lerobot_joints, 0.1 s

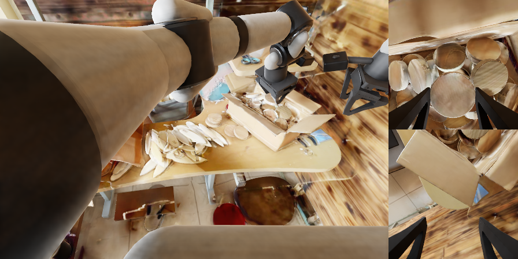R joints -57 90 -44 -128 15 44 -70, 443 -320 195, 13 7 -99, 94 -33 10, 58. L joints -75 -17 -59 -50 43 65 -24, 560 -192 130, 22 -30 -93, -90 -42 -8, 49. Torso joints 480. Base. Camera 65 61 483, 70 -1 -71, 0 -100 1
{"right_j1.pos": -57.5, "right_j2.pos": 90.2, "right_j3.pos": -44.4, "right_j4.pos": -127.6, "right_j5.pos": 14.6, "right_j6.pos": 44.3, "right_j7.pos": -69.8, "right_grip.pos": 64, "left_j1.pos": -74.9, "left_j2.pos": -16.8, "left_j3.pos": -59.4, "left_j4.pos": -50.0, "left_j5.pos": 42.5, "left_j6.pos": 64.5, "left_j7.pos": -23.7, "left_grip.pos": 54, "t1.pos": 480.0, "forward.pos": 0.0, "left.pos": 0.0, "turn_left.pos": 0.0}

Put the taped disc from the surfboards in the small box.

{"right_j1.pos": -57.5, "right_j2.pos": 90.2, "right_j3.pos": -44.4, "right_j4.pos": -127.6, "right_j5.pos": 14.6, "right_j6.pos": 44.3, "right_j7.pos": -69.8, "right_grip.pos": 65, "left_j1.pos": -73.3, "left_j2.pos": -18.5, "left_j3.pos": -59.4, "left_j4.pos": -48.5, "left_j5.pos": 42.1, "left_j6.pos": 64.1, "left_j7.pos": -22.7, "left_grip.pos": 5, "t1.pos": 480.0, "forward.pos": 0.0, "left.pos": 0.0, "turn_left.pos": 0.0}
